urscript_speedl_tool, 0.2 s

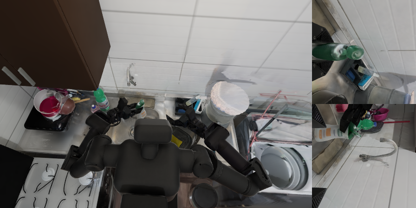R 113 964 549, -62 32 71, 73 -8 68, 103. L -93 1053 615, 68 47 56, 64 0 -77, 29. Camera 1452, 2 85 52, 100 -2 0

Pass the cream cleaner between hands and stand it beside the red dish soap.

speedl(in_tool([0.002, 0.001, 0.000, 0.00, 0.00, 0.00]), a=5) # right
rq_move(1) # right
speedl(in_tool([-0.004, -0.023, -0.006, 0.02, 0.05, -0.07]), a=5) # left
rq_move(255) # left
